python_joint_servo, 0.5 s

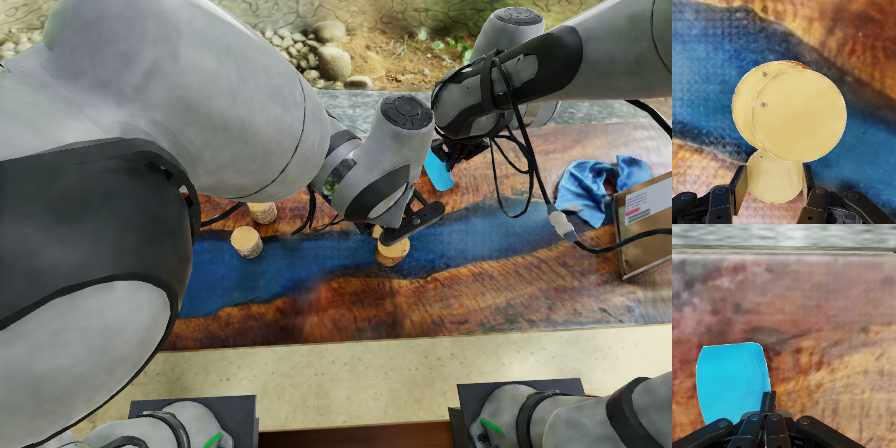R joints -4 23 7 -126 -3 144 3, 535 -261 28, -7 1 -100, 3 -100 -1, 0. L joints -34 24 -9 -127 8 151 103, 394 -84 24, -1 0 -100, -45 89 0, 51. Camera 82 18 720, 42 -1 -91, -5 -100 -1
right.servo_j([-0.067, 0.399, 0.131, -2.200, -0.050, 2.521, 0.060])
right.gripper.move(0.000)
left.servo_j([-0.597, 0.413, -0.161, -2.216, 0.143, 2.628, 1.794])
left.gripper.move(0.051)

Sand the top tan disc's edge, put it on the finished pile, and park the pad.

right.servo_j([-0.046, 0.408, 0.115, -2.199, -0.068, 2.533, 0.080])
left.servo_j([-0.600, 0.436, -0.156, -2.199, 0.149, 2.636, 1.791])
left.gripper.move(0.040)
